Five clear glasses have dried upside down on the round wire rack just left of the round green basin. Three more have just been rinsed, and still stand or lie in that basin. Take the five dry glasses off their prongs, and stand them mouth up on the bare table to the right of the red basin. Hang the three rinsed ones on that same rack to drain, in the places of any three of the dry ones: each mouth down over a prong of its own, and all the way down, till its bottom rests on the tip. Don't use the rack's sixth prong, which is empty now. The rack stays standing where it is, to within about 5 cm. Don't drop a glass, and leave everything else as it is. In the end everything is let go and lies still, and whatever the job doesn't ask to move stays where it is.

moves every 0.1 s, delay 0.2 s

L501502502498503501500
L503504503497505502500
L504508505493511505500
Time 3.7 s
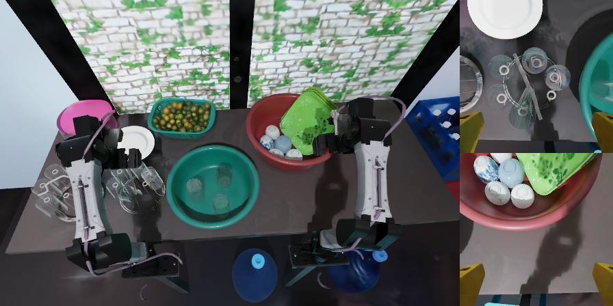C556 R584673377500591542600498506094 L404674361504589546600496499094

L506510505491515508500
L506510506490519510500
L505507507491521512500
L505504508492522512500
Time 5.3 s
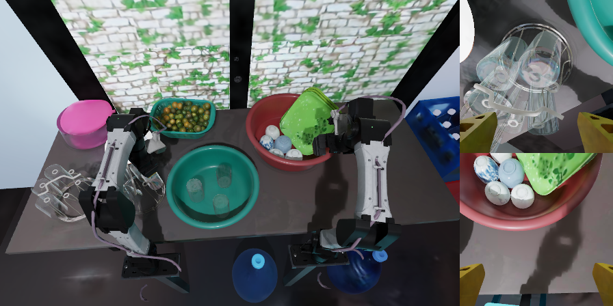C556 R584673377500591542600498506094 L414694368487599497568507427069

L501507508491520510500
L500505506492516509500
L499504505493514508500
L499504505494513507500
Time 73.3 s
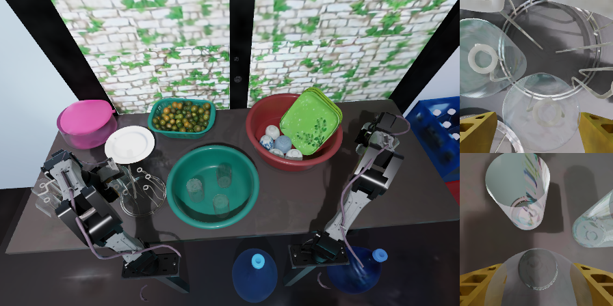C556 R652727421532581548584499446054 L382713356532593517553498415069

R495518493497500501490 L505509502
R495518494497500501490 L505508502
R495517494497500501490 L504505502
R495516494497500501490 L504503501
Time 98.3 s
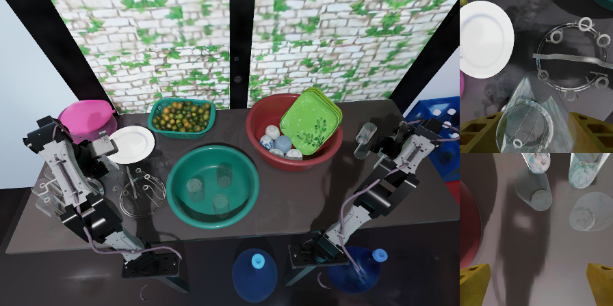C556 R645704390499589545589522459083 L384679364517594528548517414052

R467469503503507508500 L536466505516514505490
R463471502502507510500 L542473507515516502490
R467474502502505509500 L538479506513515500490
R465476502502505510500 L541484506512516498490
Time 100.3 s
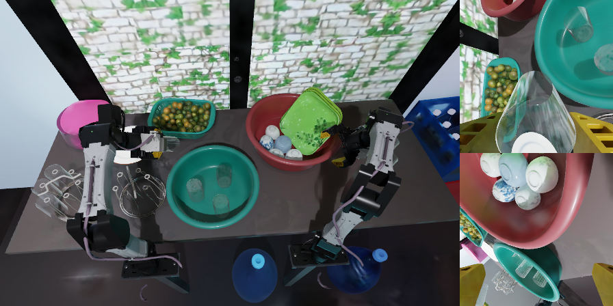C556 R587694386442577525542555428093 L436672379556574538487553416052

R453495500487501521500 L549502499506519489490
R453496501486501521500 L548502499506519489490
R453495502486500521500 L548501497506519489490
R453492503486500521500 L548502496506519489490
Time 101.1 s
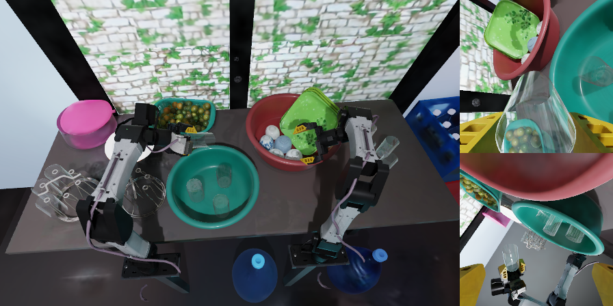C556 R558691387415553507522547414093 L465675385578558524469569435052

R457484512491497521500 L546502492506518490490
R462484513492497520500 L547502492507518489490
R466486515493498520500 L547502492507518489490
R475488512496499515500 L537502490504515491490
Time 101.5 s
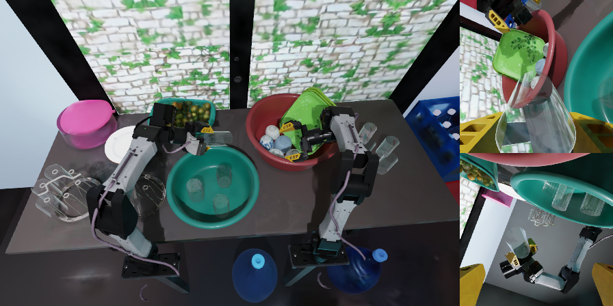C556 R544690388406535497516536408093 L480676387586549515464578448052

R483488508499499511500 L536500490505515491490
R490489506501499507500 L536497492507514491490
R493491505503499505500 L535496491506513491490
R494494503503499503500 L531498491505512492490
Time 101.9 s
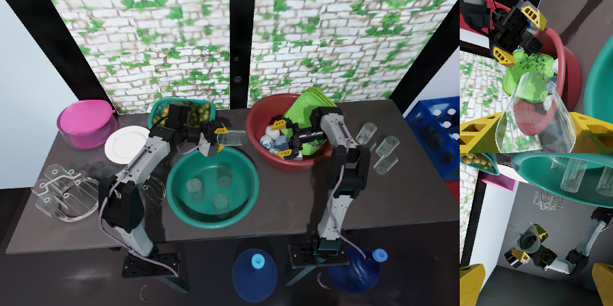C556 R537689391402521495512531406093 L492678389591541507465585462052

R494494502503499502500 L525496493505510493490
R495495502503499501500 L521497494504509494490
R495495501 L519496494504508494490
R496496501503499501500 L516492494504507494490
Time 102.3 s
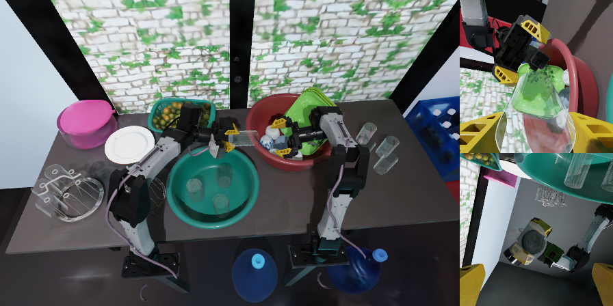C556 R536688392402519495511531406093 L502680390594535501467590472052

R498497501 L513490493503506495490
R499498501 L512490493502505496490
L512490493503505496490
L513489494504505495490
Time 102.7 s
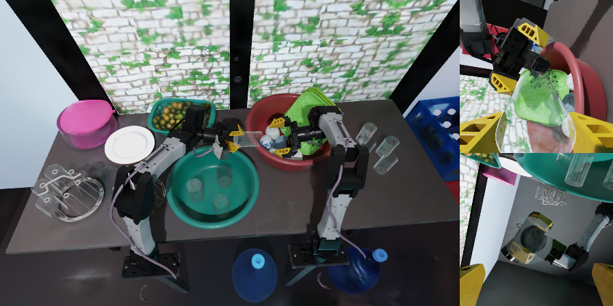C556 R535687392402518494511532406093 L506682390595532498468592477052

L512488494504505495490
L510489494502505496490
L507489493501504497490
L505486494501503497490
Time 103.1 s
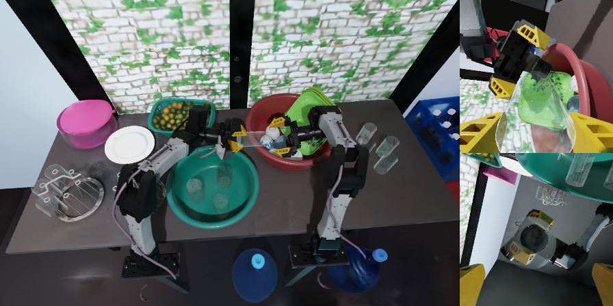C556 R535687392402518494511533406093 L508683391595530497470593481052

L505483493502503497490
L505483493502503497490
L505483493502503497490
L504484494502503497490
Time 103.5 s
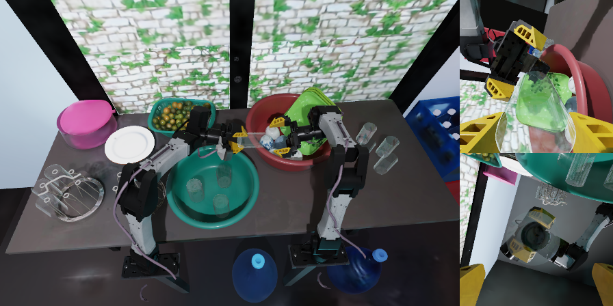C556 R535687392402518494511533406093 L509684391595530496469593480052

L502486496502502498490
L500490498
L499493499
L499496498
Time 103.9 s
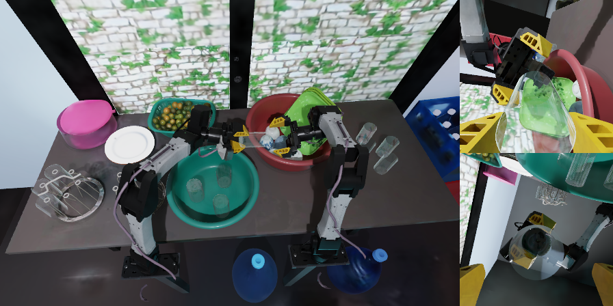C556 R535687392402518494511533406093 L510681390596529494471594481052

L499497499
L499497499
L499497499
L499497499
L499496499
L499496499
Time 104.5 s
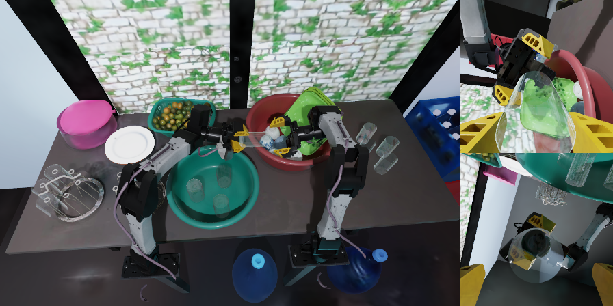C556 R535687392402518494511533406093 L510681390596528493471594481052

L499496499
L500496500
L500498500
hold
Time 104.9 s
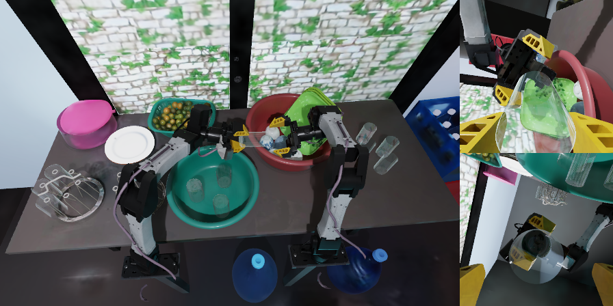C556 R535687392402518494511533406093 L510680389596528493471594481052

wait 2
R489499498500500500493
R479499496500499500493
R475497489493500500500
R484495485488501500500
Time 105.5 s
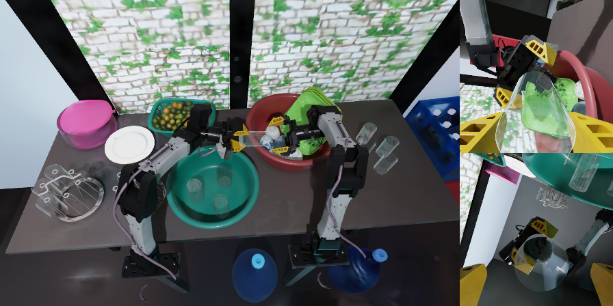C556 R533688394402519495512541410089 L510680389596528493471594482052

R489495487487502500500
R490499492489502500500
R488500492490501500500
R490500490490501500500
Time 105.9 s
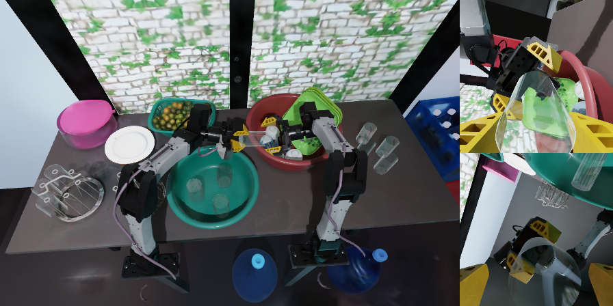C556 R526687394402518494513541410087 L510680389596528493471594482052

R492500491491501500500
R493499491492502500500
R493499491493501499500
R493500490492501499500
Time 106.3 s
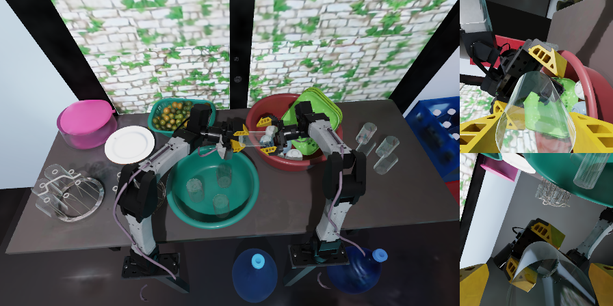C556 R522687394402517493513540409087 L510680389596528493471594482052

R496501492493501499500
R500501493494502499500
R502501493494502498500
R502501492495502498500
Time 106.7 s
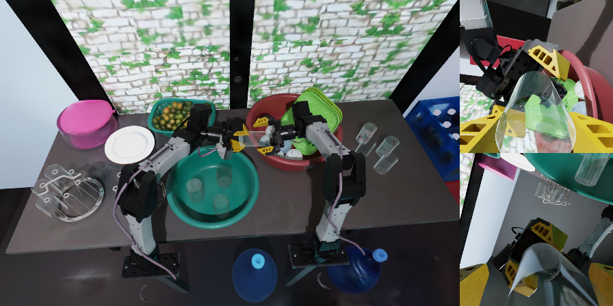C556 R520687393402516493513538408087 L510680389596528494471594482052

R502501492496501498500
R502501492497501498500
R502501495
R501501497
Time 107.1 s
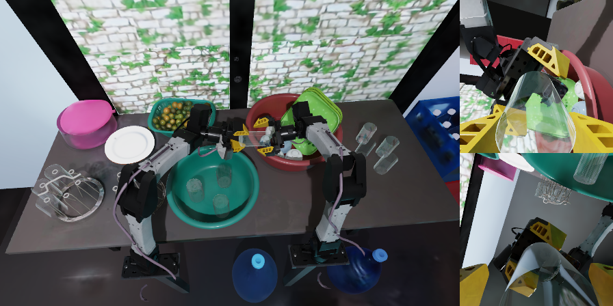C556 R520687392402517493513535407087 L510680389596528494471594482052

R501502499
R501502499
hold
hold
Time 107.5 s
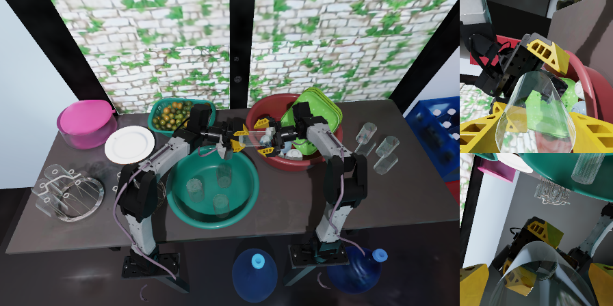C556 R520687391402518493513534407087 L510680389596528494471594482052

hold
hold
R500500500500500501460
R500500501500500501460
R500499501500500501460
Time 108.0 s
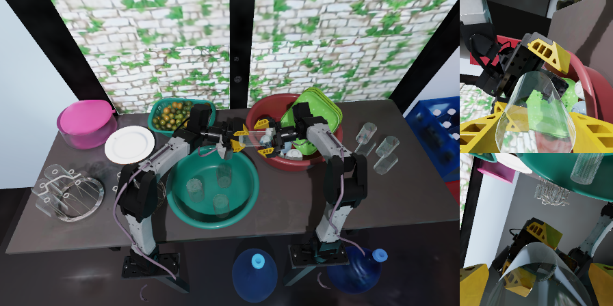C556 R520687391402518493513533407077 L510680389596528494471594482052

R500499501500500501460
R500499501500500501460
R500499501500500501460
L499500500500500500532
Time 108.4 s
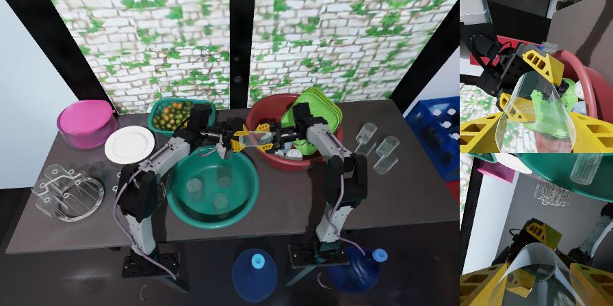C556 R520687391402518493513533407053 L510680389596528494471594482052

L499500500500500499532
R503498503 L494499501500499500525
R506498506501501501490 L490502501
R519500507503502498490 L477507498494497503500
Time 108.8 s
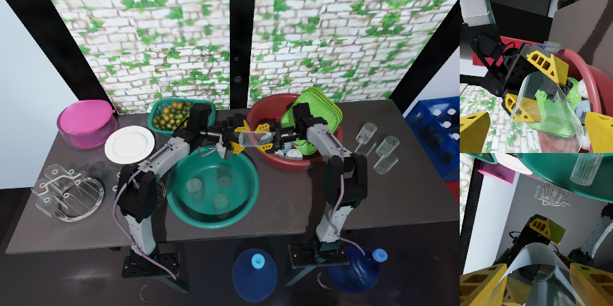C556 R520688391402518493512533406053 L510678389596527495472595485082

R533503509505504495490 L466510497491495504500
R531502512510503495490 L466511498492495503500
R532498511518503492490 L468517496488493506500
R534494504520503488490 L469526493482490509500
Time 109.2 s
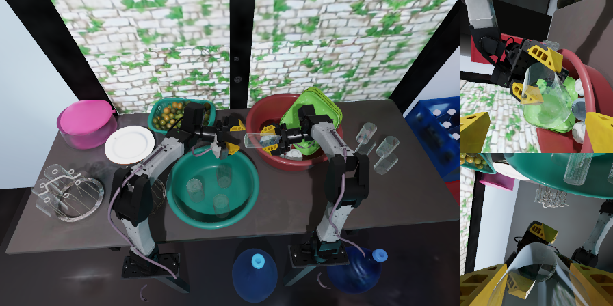C556 R527689390402522496510525404053 L504675388596529497471594481083

R539493501521504485490 L466531493479487510500
R542489499523504483490 L464531496479485511500
R542485497523504482490 L463534496478483512500
R542485496521503482490 L463536496477483513500
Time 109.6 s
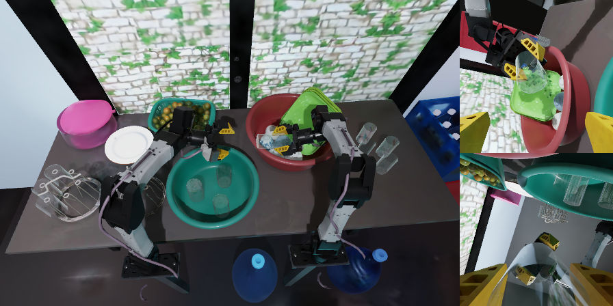C556 R539691391406534504508533406053 L494678384594535500467588466083

R542487495519502481490 L463537495477482513500
R543489495519502481490 L463537496477482513500
R543490495519501480490 L463538494477482513500
R543490494518501480490 L463538493476482513500
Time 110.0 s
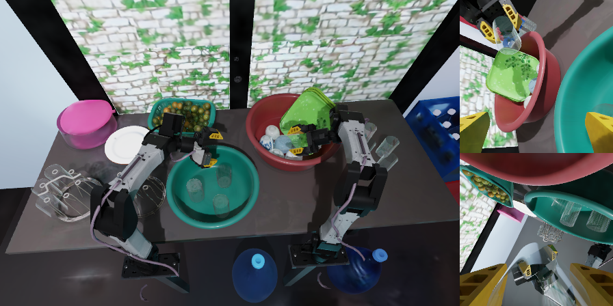C556 R553689389414548515509544411053 L484683380589546506465575444083

R543490493517500479490 L463539492476481513500
R544491493516500479490 L463538491477481513500
R544491493515499478490 L462538489476481513500
R544492493514499477490 L462538488476482513500
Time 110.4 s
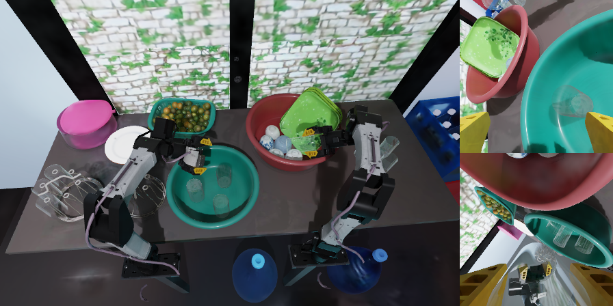C556 R568688387425560526514553416053 L473690376581558509468558425083

R544493493513499476490 L463537487476482513500
R545494493513499476490 L464537486476482513500
R546495494511498476490 L465537484476482513500
R546497494510497475490 L465537483476482513500
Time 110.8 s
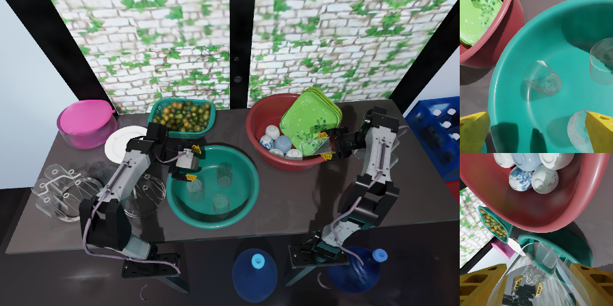C556 R582688384439571534522557421053 L463697372572569509476537410083

R546500496508497475490 L470538485476483513500
R547502496508496474490 L475538487477484512500
R547506497505496475490 L481535490479486510500
R546511497503496476490 L485535491481488509500
